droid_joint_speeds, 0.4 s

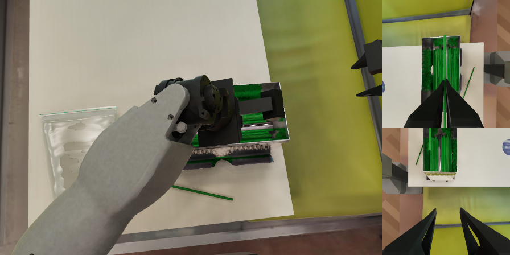R joints -25 -59 30 106 2 -26 77, 529 -266 254, 9 44 -89, 100 -1 9, 48. L joints 25 25 -40 -112 -41 49 87, 487 -24 223, 14 -42 -90, -99 0 -15, 4. Camera 305 96 844, 27 -8 -96, -10 -99 5

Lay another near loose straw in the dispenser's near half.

[0.00, 0.00, 0.00, 0.00, 0.00, 0.00, 0.00, 0.44, 0.09, -0.11, -0.11, 0.43, 0.06, -0.01, 0.17, 1.00]
